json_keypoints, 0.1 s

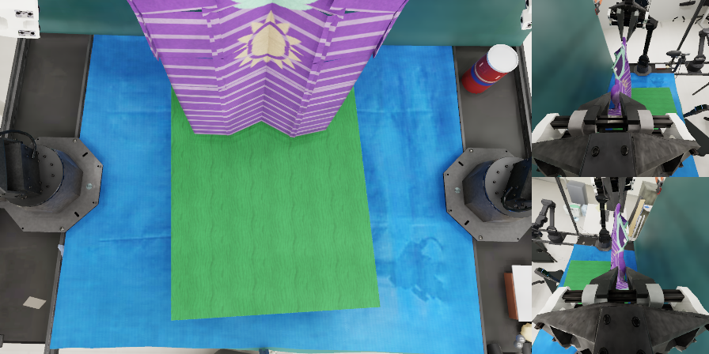R 103 -109 563, 8 89 -46, 98 0 19, 12. L 87 148 574, 24 -87 -43, -96 -17 -20, 11. Camera -157 33 816, 23 -2 -97, 2 -100 2
{"right": {"points": [93.3, -215.2, 618.0, 87.9, -109.0, 560.2, 119.0, -108.9, 566.1]}, "left": {"points": [57.6, 252.2, 626.2, 71.7, 145.3, 571.1, 102.0, 150.7, 577.4]}}

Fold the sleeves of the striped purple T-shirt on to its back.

{"right": {"points": [119.9, -213.0, 619.2, 125.8, -105.9, 564.4, 145.2, -106.3, 569.3]}, "left": {"points": [83.6, 253.5, 621.9, 107.5, 148.5, 568.0, 126.5, 152.1, 573.1]}}
